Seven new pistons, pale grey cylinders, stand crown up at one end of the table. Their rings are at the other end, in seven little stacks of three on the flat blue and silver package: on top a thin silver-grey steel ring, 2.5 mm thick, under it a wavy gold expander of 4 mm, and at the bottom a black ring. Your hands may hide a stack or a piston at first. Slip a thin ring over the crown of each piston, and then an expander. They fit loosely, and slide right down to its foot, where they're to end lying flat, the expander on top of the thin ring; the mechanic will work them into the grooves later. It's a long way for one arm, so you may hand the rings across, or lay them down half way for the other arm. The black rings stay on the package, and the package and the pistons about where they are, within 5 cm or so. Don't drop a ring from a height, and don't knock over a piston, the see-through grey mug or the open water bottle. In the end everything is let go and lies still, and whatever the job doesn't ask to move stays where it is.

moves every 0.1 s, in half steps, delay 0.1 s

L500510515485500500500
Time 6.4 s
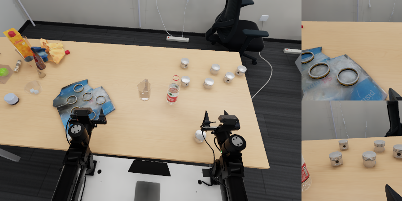C558 R575680346493503600599511507087 L428686357500514599600500500088

L501520529469500500500
L501510537469500500500
L500502539471500499500
L500508539469500500500
L502512539467500500500
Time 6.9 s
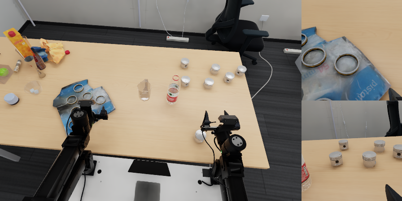C558 R575680346493503600599511507087 L428692364500541591600501499088

L501518537465500499500
L499520535465500499500
L499522535465500499500
L500522533463500499500
L501520529465500501500
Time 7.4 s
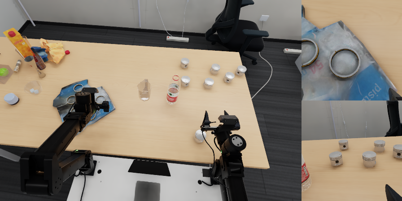C558 R575680346493503600599511507087 L429698374501569573600500499088

L500518523469500502500
L499516519475500500500
L499508511485500500500
L498506507487500499500
L498506509488500501500
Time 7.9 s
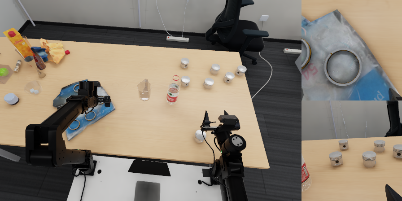C558 R575680346493503600599511507087 L429701378501581559600500498088

L499506511486500502500
L499506511486500502500
L499506511485500500500
L498506509488500501500
L499502502494500500500
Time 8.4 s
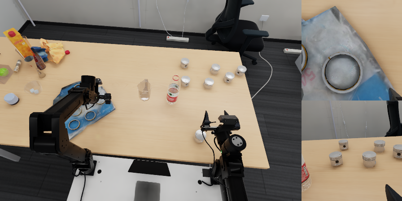C558 R575680346493503600599511507087 L429703381501586551600500498088

hold
hold
hold
hold
hold
hold
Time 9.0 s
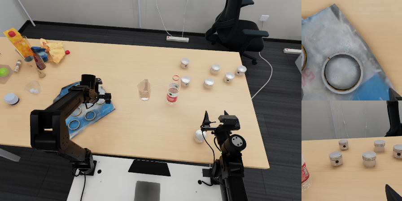C558 R575680346493503600599511507087 L429703381501587549600500499088

L500500506498500500489
L499504511498498500489
L497508513496498501494
L496506507
L496508507
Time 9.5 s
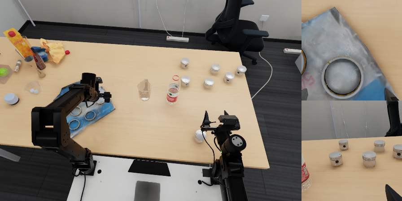C558 R575680346493503600599511507087 L429704384501588548600500499078

L496514507496498501500
L496514509
L496512507498498500500
L498514507496498501500
L498516507
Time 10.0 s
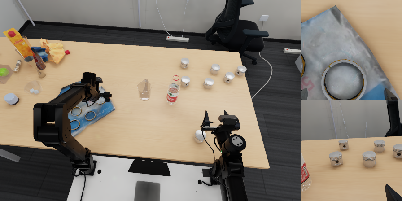C558 R575680346493503600599511507087 L428707385500589545600500499078

L499518504
L499516502498498500500
L499518502496498501500
L498516500
L499512502
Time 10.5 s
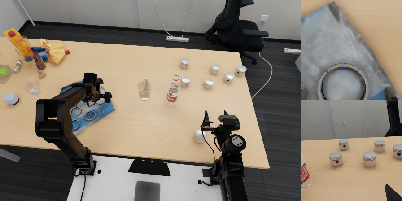C558 R575680346493503600599511507087 L428710385500591543600500499078

L499510502
L498512500
L498514499
L498514499
L498514499
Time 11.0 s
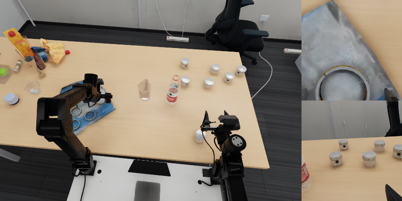C558 R575680346493503600599511507087 L428712385500590543600500499078

L498512500
L498512499
L498514499
L498516499
L500500500500500500500
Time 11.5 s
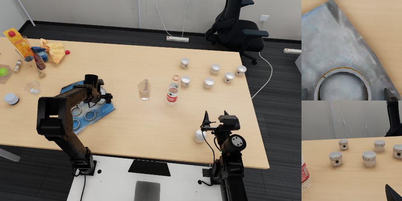C558 R575680346493503600599511507087 L428713386500590544600500499078

L500500500
hold
hold
hold
hold
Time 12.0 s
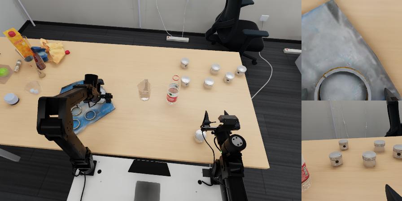C558 R575680346493503600599511507087 L428712386500590544600500499078

L500502500500500500490
L498502500500500500490
L500502500500500500473
L500502500500500500477
L500500500500500500488
L500500500500500500489
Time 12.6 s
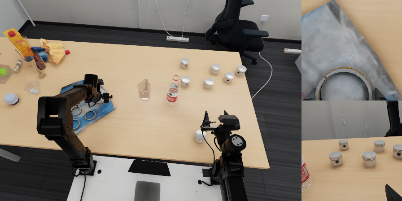C558 R575680346493503600599511507087 L428712387500590544600500500058

L500500500500500500489
L500500500500500500489
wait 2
L500488500
L500476500
L513462495500506500490
L527450493502514500490
L550464485502520500490
L561482480500520502490
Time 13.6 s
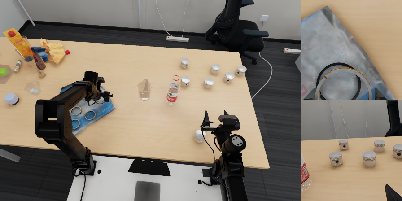C558 R575680346493503600599511507087 L431706385503590544600500495058

L566494477500518502490
L562498478500516502490
L560498478500516502490
L563498480500516502490
L563498480502516501490
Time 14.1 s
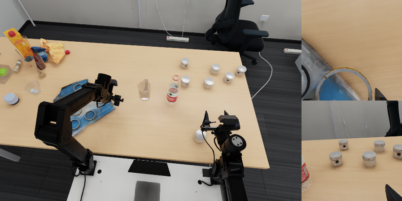C558 R575680346493503600599511507087 L450706380511590542597500475058

L561498480502516501490
L561498482502514501490
L564498484502514501490
L564498484502514500490
L562496486504514499490
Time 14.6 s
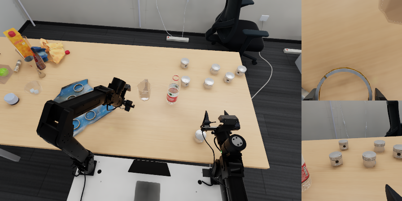C558 R575680346493503600599511507087 L466707373517591539592500461058

L565496487504516501490
L567498487504516501490
L566498485502516500490
L564498485502514500490
L564498485502514500490
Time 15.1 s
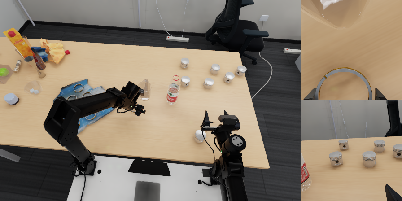C558 R575680346493503600599511507087 L481708369522591536586500448058

L564498485502516501490
L566498485504516501490
L566498483504516501490
L566498483502516500490
L564496485502516500490
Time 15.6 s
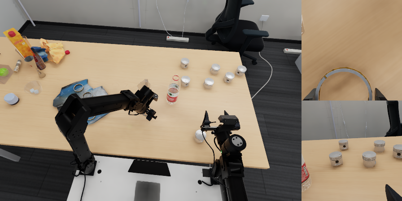C558 R575680346493503600599511507087 L499709363527591532576500435058

L566498483502516500490
L565500481502516500490
L565500481502518500490
L565498481500518500490
L567498481500518500490
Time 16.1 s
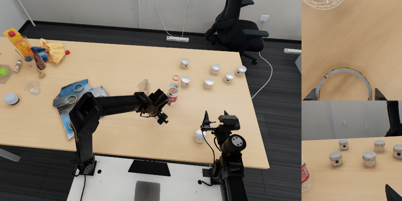C558 R575680346493503600599511507087 L515709359532590528566500425058

L567500479500518502490
L563502480502518501490
L553502482502516500490
L540500488500512500490
L531502492500510500490
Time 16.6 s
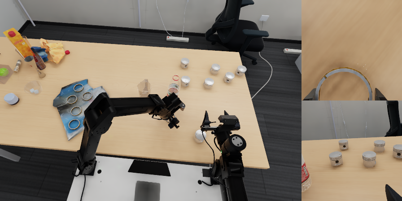C558 R575680346493503600599511507087 L529711354535591523556500417058

L525508494502510500490
L521510493502508500490
L519504495502508500490
L518500499501506498490
L516500500
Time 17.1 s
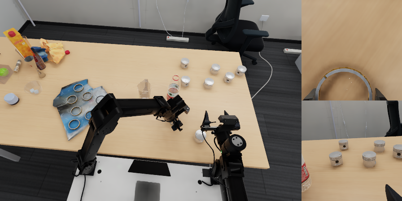C558 R575680346493503600599511507087 L533714353536591521551500414058

L511504501
L509506502
L505506503
hold
hold
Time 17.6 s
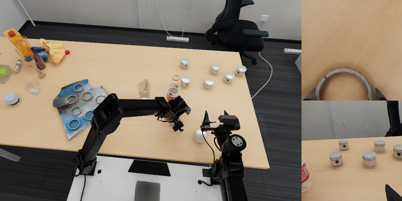C558 R575680346493503600599511507087 L535716353537591521550500414058

hold
hold
L500500500502502500516
L500500500502502500516
L498490500500500502511
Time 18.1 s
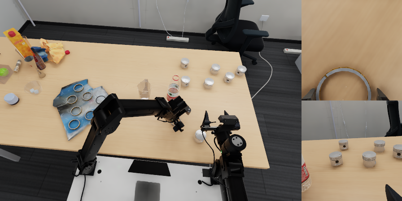C558 R575680346493503600599511507087 L535716352537590521549500413066

L496480501
L483460504500490502500
L475442506502482500500
R490508501493496498500 L454450508503478497500
R482516501486492495500 L436472506501476498500
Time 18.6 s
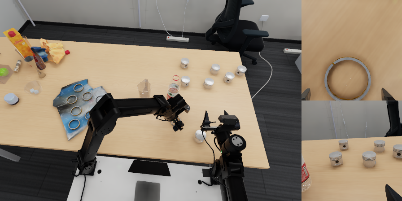C558 R575680346493504600599511507087 L531710352535591523554500416072

R475518500483492492500 L427486506502476500500
R475514500483492492500 L433484511503476497500
R478514502483492490500 L435484511503476497500
R478514502483492492500 L435486511503476497500
R478514502483492492500 L432488509503476497500
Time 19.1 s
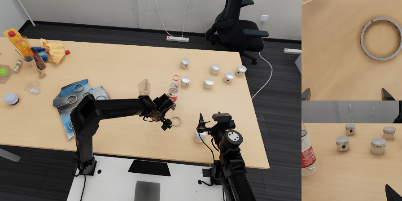C558 R569685346485520597599507513087 L512708352529591529569501428072

R478514502483492492500 L432488509503476497500
R478514502485490491500 L432488509503478497500
R476514502485490491500 L432490509503478497500
R475512500483490492500 L432490509503476497500
R475512500483492492500 L432490509503476497500
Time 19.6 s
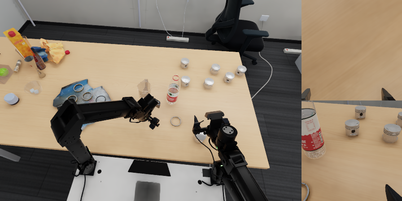C558 R563690346479535591598503521087 L494707353524591533581501441072

R478514502483492492500 L430492510504476499500
R478514502483492492500 L430492510504476499500
R476512502485492491500 L430492508502478500500
R476514502485490491500 L427494506502478500500
R476514502484490494500 L427496504502478500500
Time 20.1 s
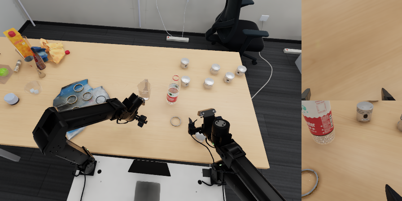C558 R558694346476549584596500528087 L477706354518591538590501456072

R476514502484490494500 L429496504502478500500
R473514501484490494500 L429494506502478500500
R473514501483490492500 L427494504500478502500
R476514502483492492500 L428496502500478502500
R476514502483492492500 L428498502500480500500
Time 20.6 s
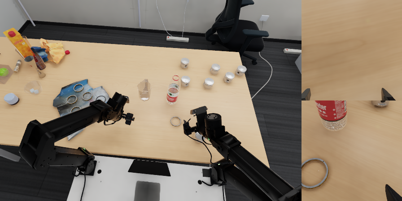C558 R552699347473563573594499535087 L459705355510590542597501475072

R475516500484492494500 L428498502500480500500
R475514500484490494500 L431496503500482500500
R475514500484490494500 L430496501500482500500
R473516501482490494500 L430496501500482500500
R473516499482490494500 L430498501500482500500
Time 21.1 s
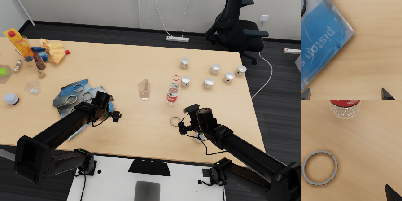C558 R547702347473573563591498541087 L443705356504590543600500491072

R473516499482490494500 L430498501500482500500
R483508498489492497500 L459498500500490502500
R485508498491494496500 L465496501500492502500
R483510498488494495500 L459496502500490500500
R483510498488494495500 L457498501500488500500
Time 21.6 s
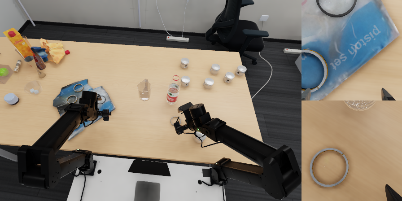C558 R543706347473580553589499546087 L430705356498590543600500504072

R489504499493496498500 L478498502
R491502498494496500500 L482496501500496500500
R489502497493494498500 L478496502500496500500
R489504497493494498500 L478496502500494500500
R491504496496496499500 L483496504
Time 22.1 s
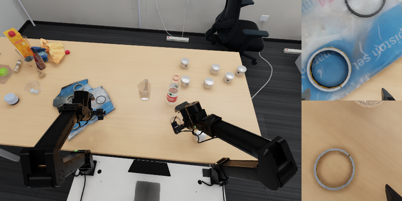C558 R540707348474584547587500549087 L422705356495591542599500511072

R493502498496496499500 L485496504502496500500
R491500498496496499500 L485494506
R491502498496496499500 L485494506502496501500
R493502498496496499500 L487494505
R495500497 L491494506
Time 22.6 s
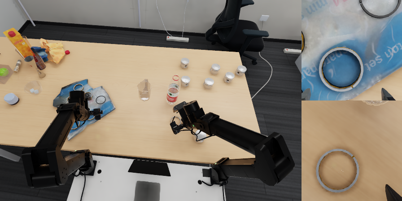C558 R539708348474586545586500550087 L419705355494591541599500514072

R495498497 L496494507
R497498497 L498494507
R497498497 L500494506
R497498497 L500494508
R498498499 L500494506
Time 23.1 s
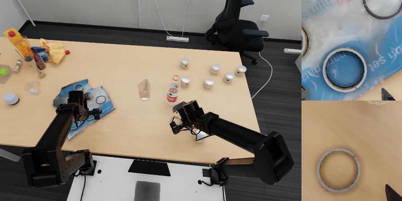C558 R539709348474586544586500551087 L418705356493591542599501515072

L501496504
hold
hold
hold
R490514509500500500485 L498508509
R483526515500500500485 L498514515
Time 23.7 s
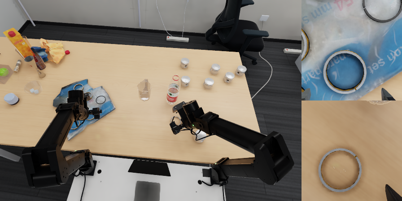C558 R538709348473586543586501552081 L418705357493590542599501514072

R482528517500500500492 L497514519
R487514514 L499508513
R492510510 L498512509
R494510510 L498516509
R496512507 L498520507
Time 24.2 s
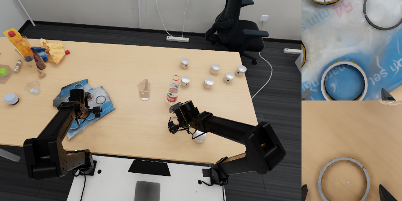C558 R535714350473587542585501553073 L418708360493590543599501514072

R497512505 L499518504
R499510502 L499512502
R500506502 L500512498
L500516498
L499520496
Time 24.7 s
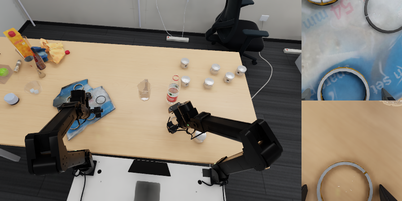C558 R535715350473586542585501553073 L418711361493590543599501514072

L500512498
L500506498
hold
L500504498
L499504496
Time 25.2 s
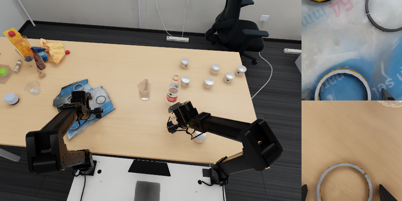C558 R535715351473586543585501552073 L418712361493590543599501514072

L499504496
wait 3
R502496500
R502490501
R502490501
R500492502
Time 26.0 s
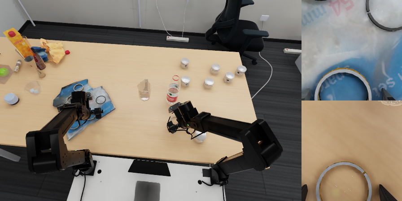C558 R535715350474587542586501552073 L418712361493590543599501514072

R497492505
R497492505
R497490505
R497490505
R497492505
R499496502
